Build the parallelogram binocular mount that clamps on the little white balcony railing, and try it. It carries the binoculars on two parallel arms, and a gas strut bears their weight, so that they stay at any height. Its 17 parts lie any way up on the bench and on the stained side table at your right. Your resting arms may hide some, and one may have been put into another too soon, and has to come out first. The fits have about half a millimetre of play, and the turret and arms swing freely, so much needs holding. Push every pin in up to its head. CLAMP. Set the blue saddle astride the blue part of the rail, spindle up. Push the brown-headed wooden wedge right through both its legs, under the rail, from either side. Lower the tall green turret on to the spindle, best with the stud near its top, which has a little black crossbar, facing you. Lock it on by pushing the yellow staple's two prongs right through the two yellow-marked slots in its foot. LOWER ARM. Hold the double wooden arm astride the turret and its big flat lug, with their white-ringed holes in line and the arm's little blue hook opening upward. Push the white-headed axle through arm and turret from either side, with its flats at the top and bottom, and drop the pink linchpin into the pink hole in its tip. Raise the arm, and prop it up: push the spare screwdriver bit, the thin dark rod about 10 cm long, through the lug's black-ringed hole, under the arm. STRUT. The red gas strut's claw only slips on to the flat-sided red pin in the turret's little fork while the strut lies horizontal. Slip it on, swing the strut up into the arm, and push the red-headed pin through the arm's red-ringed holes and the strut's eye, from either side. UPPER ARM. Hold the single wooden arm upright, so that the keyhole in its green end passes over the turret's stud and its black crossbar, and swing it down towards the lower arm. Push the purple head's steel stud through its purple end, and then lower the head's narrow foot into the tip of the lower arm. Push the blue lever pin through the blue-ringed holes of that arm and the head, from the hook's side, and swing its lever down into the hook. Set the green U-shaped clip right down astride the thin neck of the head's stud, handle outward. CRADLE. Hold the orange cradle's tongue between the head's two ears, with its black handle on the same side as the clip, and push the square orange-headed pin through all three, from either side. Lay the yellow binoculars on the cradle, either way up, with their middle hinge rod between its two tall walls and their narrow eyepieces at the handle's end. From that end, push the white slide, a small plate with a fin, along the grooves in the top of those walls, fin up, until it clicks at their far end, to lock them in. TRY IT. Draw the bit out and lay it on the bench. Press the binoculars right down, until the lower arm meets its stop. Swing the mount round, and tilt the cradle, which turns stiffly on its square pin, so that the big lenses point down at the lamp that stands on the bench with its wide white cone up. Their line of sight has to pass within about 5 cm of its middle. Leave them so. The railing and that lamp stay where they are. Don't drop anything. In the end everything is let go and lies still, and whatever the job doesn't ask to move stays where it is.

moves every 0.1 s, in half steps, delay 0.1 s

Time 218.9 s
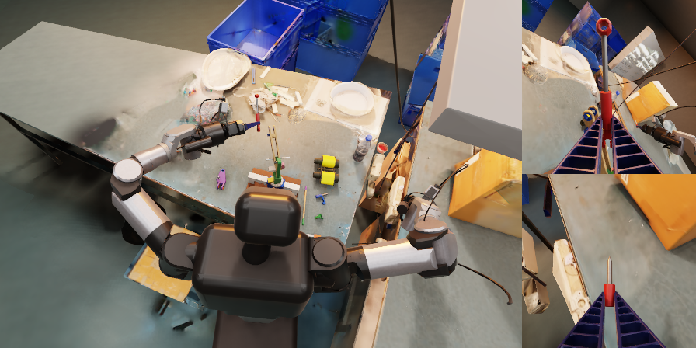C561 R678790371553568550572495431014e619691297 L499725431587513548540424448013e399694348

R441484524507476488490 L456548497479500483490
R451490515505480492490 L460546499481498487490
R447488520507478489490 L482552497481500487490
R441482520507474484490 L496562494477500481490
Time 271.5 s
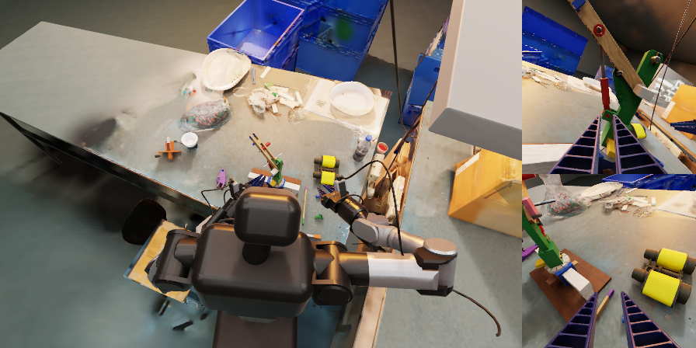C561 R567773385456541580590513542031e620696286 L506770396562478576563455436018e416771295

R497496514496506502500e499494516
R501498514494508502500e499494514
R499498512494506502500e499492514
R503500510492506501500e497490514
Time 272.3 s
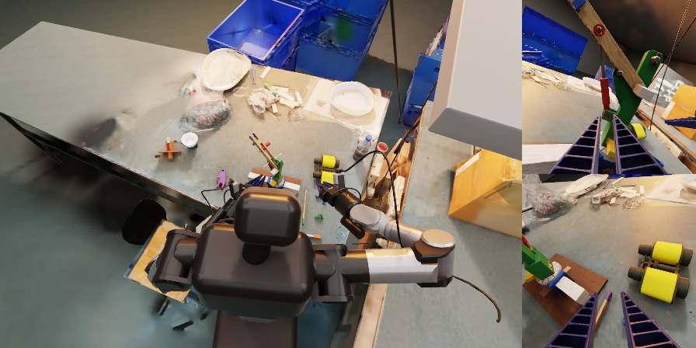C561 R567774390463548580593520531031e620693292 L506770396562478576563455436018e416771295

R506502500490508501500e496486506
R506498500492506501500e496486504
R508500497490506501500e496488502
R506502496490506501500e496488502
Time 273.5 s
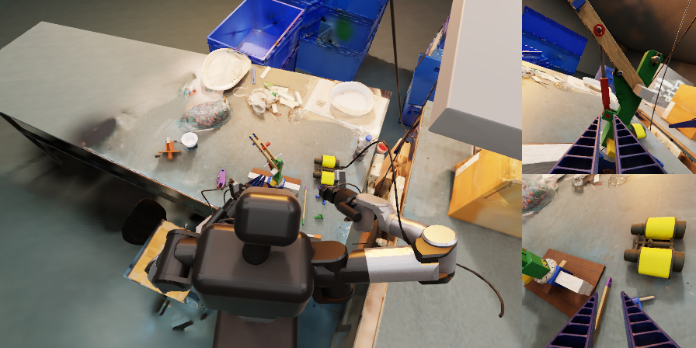C561 R568775386469562573594529516031e618688293 L506770396562478576563455436018e416771295

R500498496e498494498
R502498498e500496498
R504500498498502500500e500496498
Re500498500
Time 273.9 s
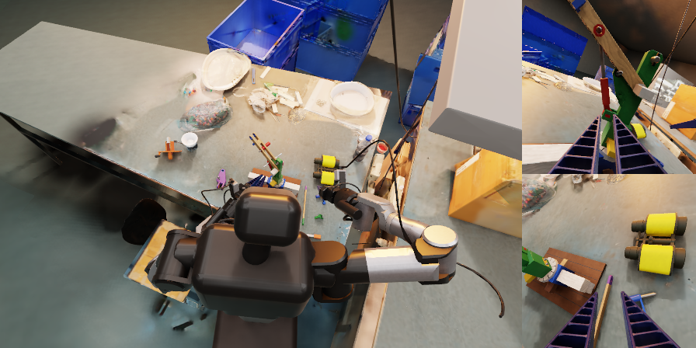C561 R567775386469563571594530514031e618688293 L506770396562478576563455436018e416771295

R504498502
R506500502
R506500502
R504500500
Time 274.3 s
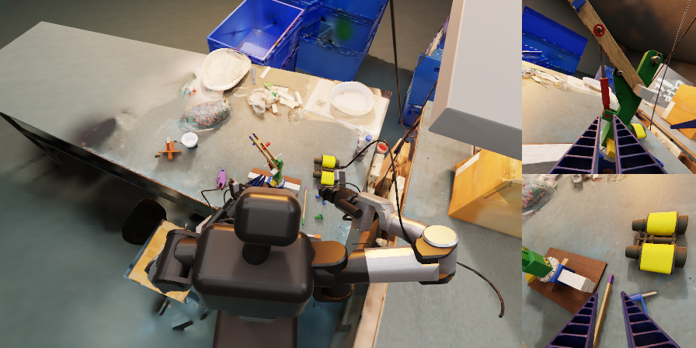C561 R567775385469563571594531514031e618687293 L506770396562478576563455436018e416771295

hold
hold
R504502506500504502500e500502504
R517508521496514502500e501508514
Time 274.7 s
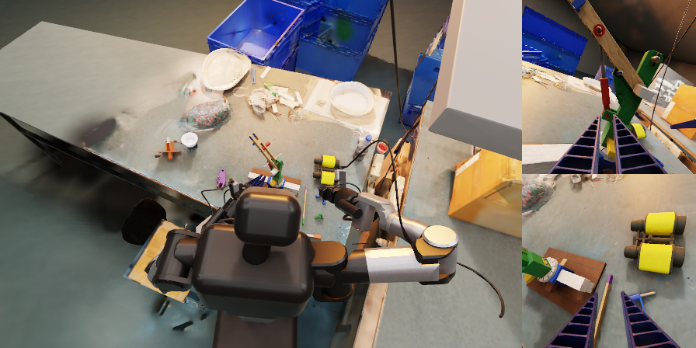C561 R568775386470563571594531513031e618688293 L506770396562478576563455436018e416771295

R533518538490528505500e500516532
R541524551485540509500e499524546
R546532553479550509500e496528558
R543534551477558512500e490530569
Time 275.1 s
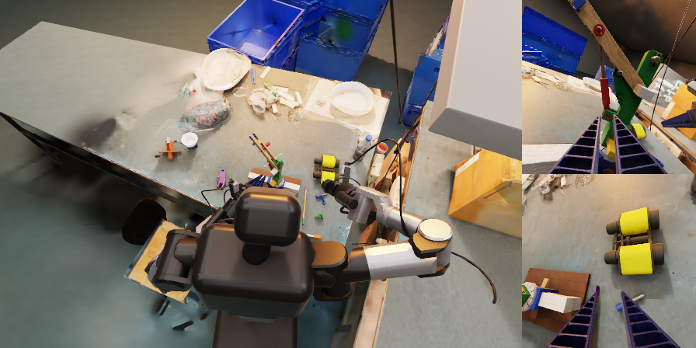C561 R576780393484569570593535486031e618691300 L506770396562478576563455436018e416771295

R533536542473560512500e483528575
R522538525467560512500e475526580
R503534508465560512500e467524582
R484528493462558508500e461520581
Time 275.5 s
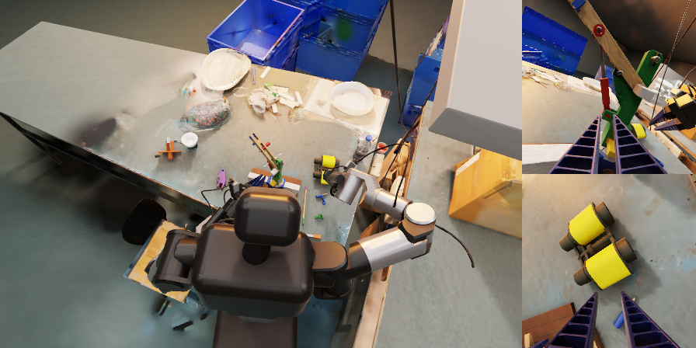C561 R582789398506584554572533439031e614697315 L506770396562478576563455436018e416771295

R466518478460550507500e455516577
R456506467462542506500e454510567
R453498463466536504500e458506555
R454492465470528502500e459506547
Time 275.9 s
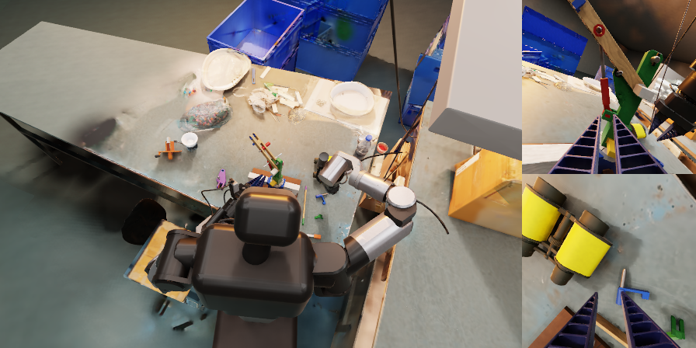C561 R576793391516596522543513411031e606700330 L506770396562478576563455436018e416771295

R462490472478520499500e468504534
R477492483488510499500e481500519
R490496495e492500507
hold
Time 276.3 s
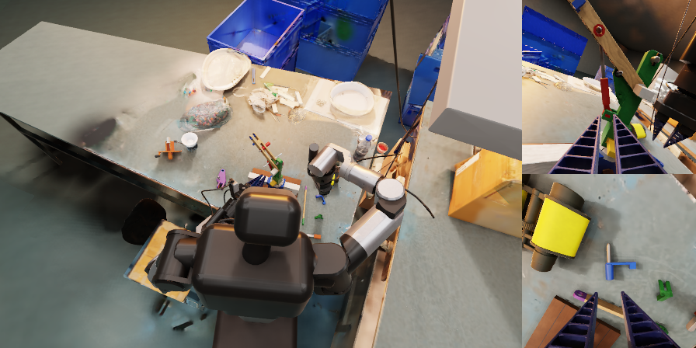C561 R569791386518598506531501405031e600700336 L506770396562478576563455436018e416771295

hold
hold
hold
hold
hold
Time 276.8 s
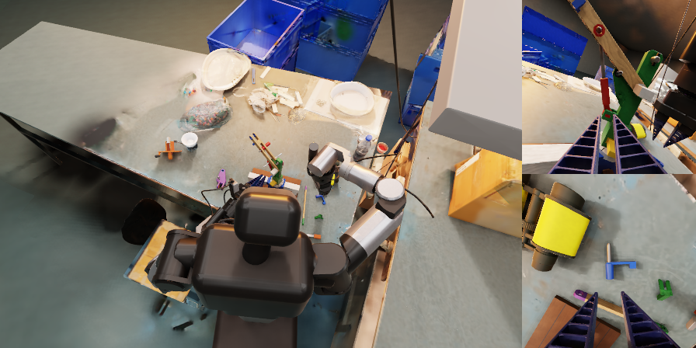C561 R569791386518598506531500405031e600701336 L506770396562478576563455436018e416771295

hold
R502526500
R502546500
R504550496500502502500
R504536498
R504528500
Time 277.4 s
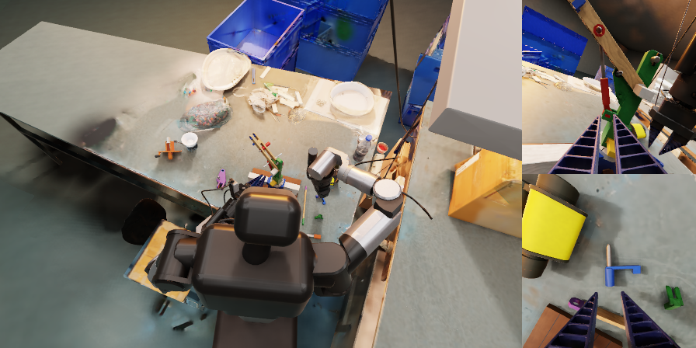C561 R570799386517598507531501405031e599704337 L506770396562478576563455436018e416771295

R502524502
R504522502
R504518500
R502516500
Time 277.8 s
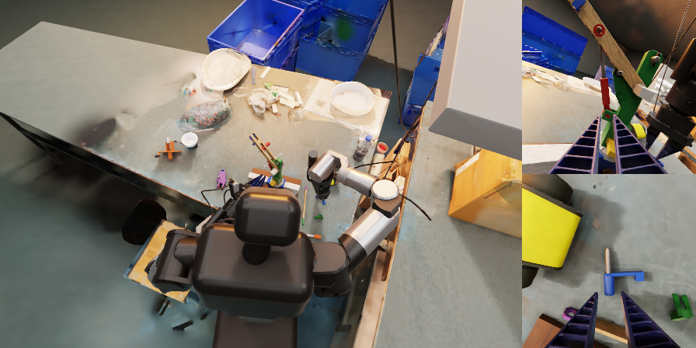C561 R570803386517598507530501405031e599706337 L506770396562478576563455436018e416771295

R500510502
R502510502
R502514502
R502514500
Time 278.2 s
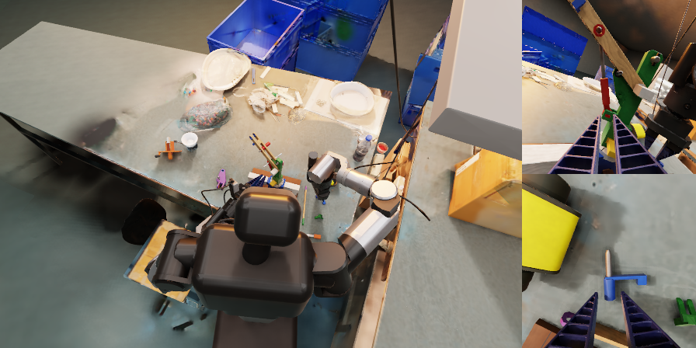C561 R571806387517598507530501405031e599708337 L506770396562478576563455436018e416771295

R500506500
hold
hold
hold
R500500500500498500468
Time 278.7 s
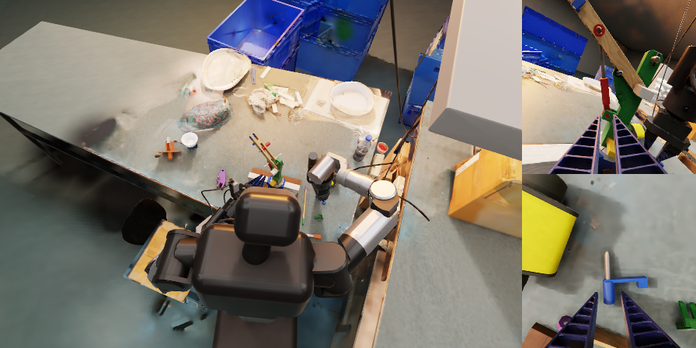C561 R571807387517598506530501405031e599708338 L506770396562478576563455436018e416771295

R500500500500500500468
R500500500500500500482
R500500500500500500487
R500500500500500500487
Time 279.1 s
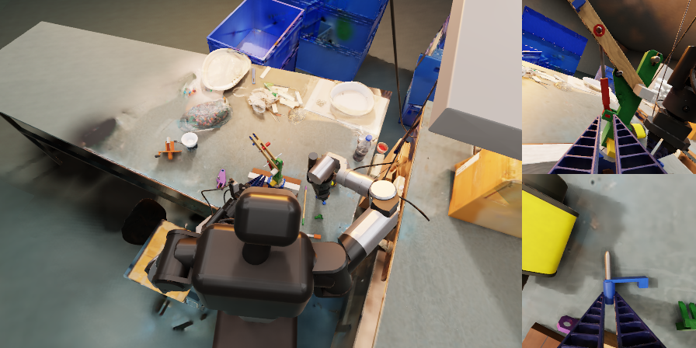C561 R571807386517598506531501405014e599708337 L506770396562478576563455436018e416771295

R500500500500500500487
R500478500
R500456500
R500442504
R498442502
R500464502
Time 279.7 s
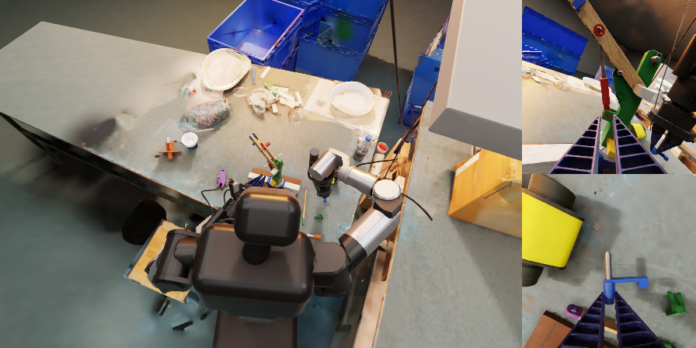C561 R571799386517598506530501405014e600704337 L506770396562478576563455436018e416771295

R500488502
hold
hold
R473500484500504500490 L490502501490500495500
R446502471500506500490 L478502501481502491500
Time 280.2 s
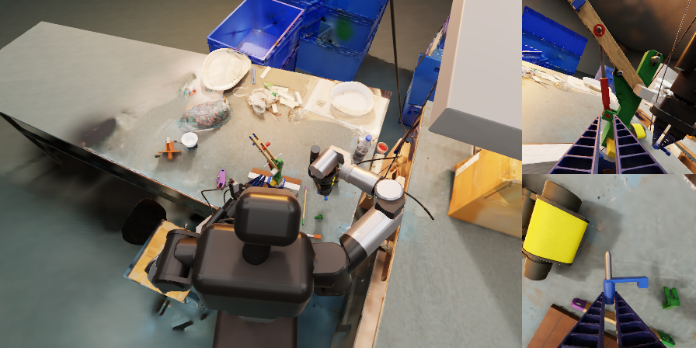C561 R570796386517598507529501404014e600703337 L505770396562479576562454437018e415771295

R432502468498504500490 L472500502479502489500
R459500481 L482498501488500495500
R459500481500502500490 L482498499486500495500
R446502473500506500490 L476500502479502491500
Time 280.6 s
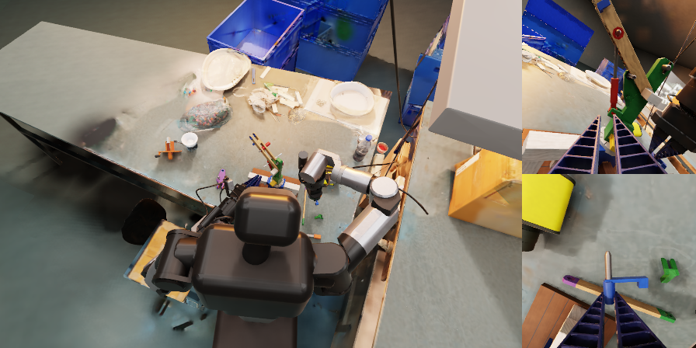C561 R559796381517598505525501403014e597703339 L501771397561485578559443443018e413770292

R432502466500504500490 L472498502477502489500
R459500479 L482498501486500493500
R459500479500502500490 L482498501488500493505
R446502475500506500490 L476500502479500491505
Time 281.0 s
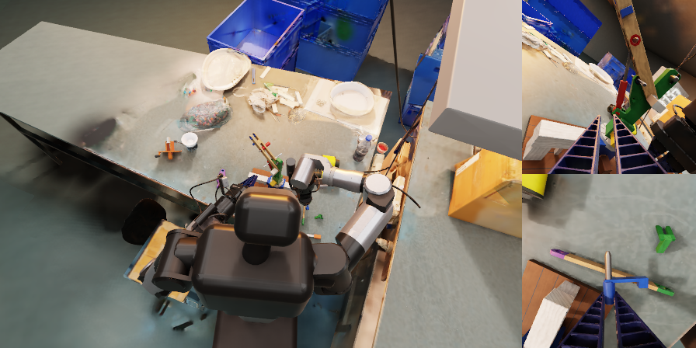C561 R549797376517598505521501402014e592704343 L497771397561492578554432451018e411769289

R432502468500504500490 L472500502477500491500
R461500481 L482496501488500493500
R459500481500502500490 L482498501488498493500
R446500475500508500490 L476500502479498491500
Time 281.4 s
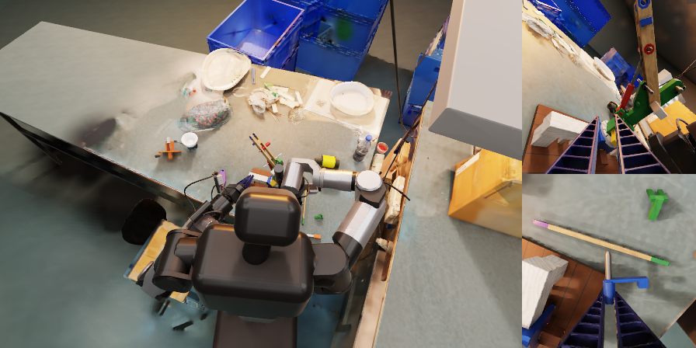C561 R539798371518598504517501401014e587706346 L492772397561499579550423460022e411769287

R432502466500506500490 L472498502477498489500
R459500481 L480496503488498493500
R459500481500502500490 L482498501486498493500
R446500475500506500490 L478500499479498491500
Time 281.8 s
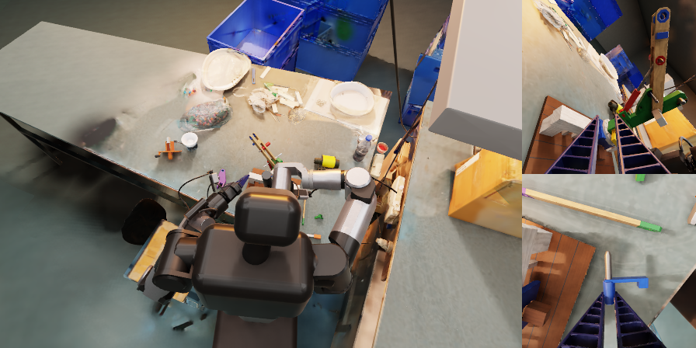C561 R528798366518598503513500401014e579707350 L488772397561506579546416472022e412769284

R432502470500506502490 L470496502479496489500
R461500483 L482498503488498493500
R482522493 L476498502481496491506
R486544495 L464502502469494486506e516506497
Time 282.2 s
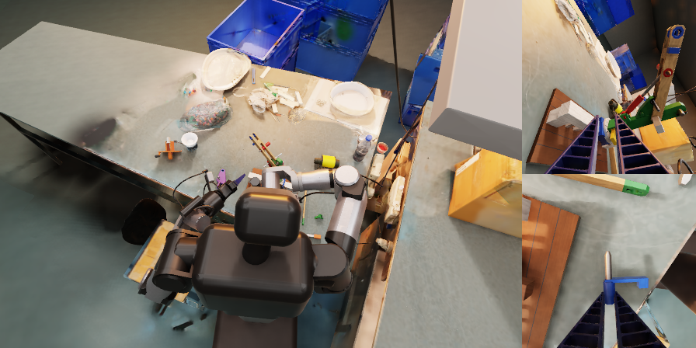C561 R518799361517598502510501400014e572710353 L483772397560514579540410485023e413769283

R489546491 L456496505469492486505
R498534496 L456498505467490486500
R500516502 L458494505467488486500
R500506500 L458494505469488486500
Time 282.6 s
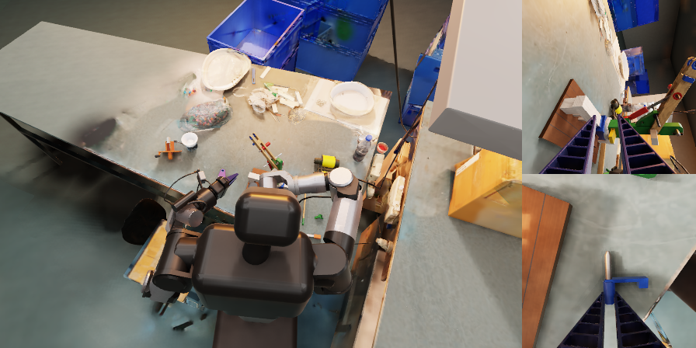C561 R517807361517598502509501400014e570714353 L475773398557528577530405512029e414770284

L458496505471488486500
L456498505469488486500
L458496505469486486506
L458496505469484488506
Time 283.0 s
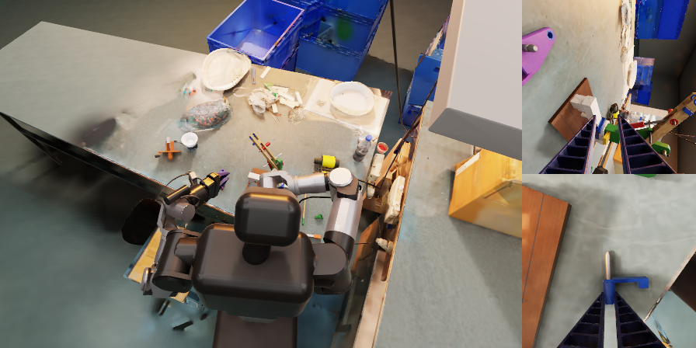C561 R517807361517598502509501400014e570714353 L466774398554540574517409537030e413770288

L460496505471484488505
L460496505471482488500
L468502504469480488500
L476504504471480488500
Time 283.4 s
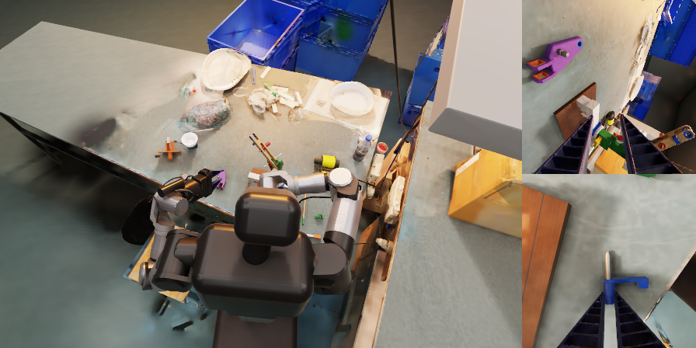C561 R517807361517598502509501400014e570714353 L458774398549552570502419559036e410769294

L486508503471480490500
L492512501471480490500
L498510500473480490506
L500512500471478490506
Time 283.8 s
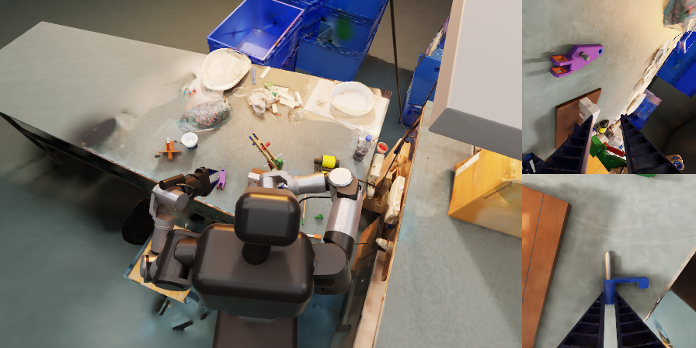C561 R517807361517598502509501400014e570714353 L455776398543563564485435574037e410768301

L502512500471476490505
L502512500473476492500
L504512500473476492500
L504512500473474492500
